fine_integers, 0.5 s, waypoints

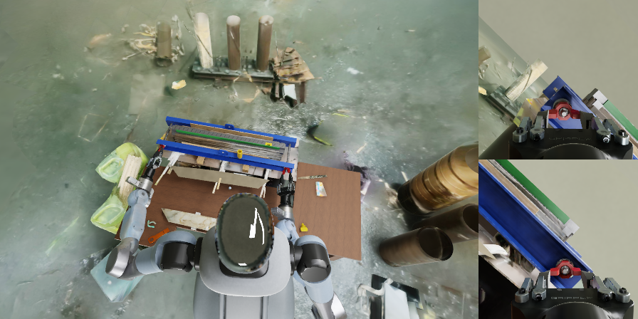R 455 -209 588, 100 -8 0, -6 -73 69, 45. L 580 484 591, 98 -22 2, -17 -70 69, 45. Camera -101 0 1794, 46 3 -88, 4 -100 -2
45467,-20891,58758,17868,6278,17245,4515,57953,48435,59058,17626,4923,16415,4536

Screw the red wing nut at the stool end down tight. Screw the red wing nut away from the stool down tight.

45540,-20894,58752,18502,5427,17922,0,57958,48423,59050,18199,3984,17158,0
